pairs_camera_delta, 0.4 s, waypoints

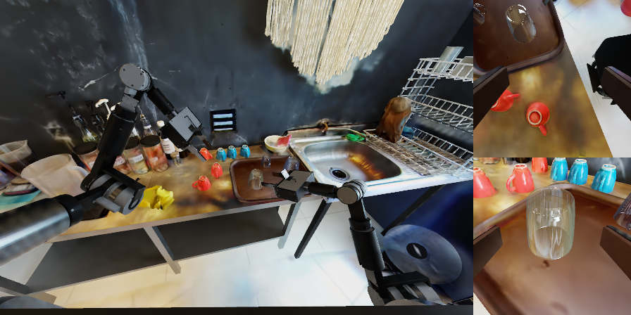R 146 96 700, -64 -6 76, 70 -44 56, 74. L -115 -20 600, 56 71 42, -17 60 -78, 74. Base. Head 0 38. Camera 595, 0 -79 -61

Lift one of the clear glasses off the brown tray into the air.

R: position x=-47 y=-2 z=+56 rotation rx=-0.6 ry=-0.4 rz=-0.3 | L: position x=+0 y=+0 z=+0 rotation rx=+0.1 ry=+0.0 rz=+0.0 | base forward=+0 left=+0 turn_left=+0.0 | head pan=+0.0 tilt=-0.1
